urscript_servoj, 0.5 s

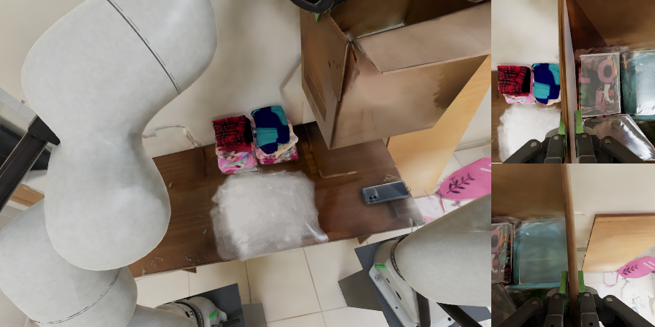R joints 10 -29 -36 -124 -8 129 -16, 481 -569 658, 50 -5 -86, -10 -100 0, 14. L joints -23 28 -45 -66 44 100 -59, 511 -241 659, 47 -2 -88, -7 -100 -1, 12. Camera -8 2 1003, 51 4 -86, -24 -95 -18
servoj([0.1790, -0.5056, -0.6234, -2.1679, -0.1365, 2.2507, -0.2736]) # right
rq_move(215) # right
servoj([-0.3978, 0.4826, -0.7841, -1.1553, 0.7635, 1.7527, -1.0236]) # left
rq_move(220) # left

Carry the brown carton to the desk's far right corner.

servoj([0.1704, -0.5137, -0.6233, -2.1848, -0.1351, 2.2549, -0.2826]) # right
rq_move(255) # right
servoj([-0.3912, 0.4876, -0.7918, -1.1586, 0.7621, 1.7603, -1.0347]) # left
rq_move(255) # left
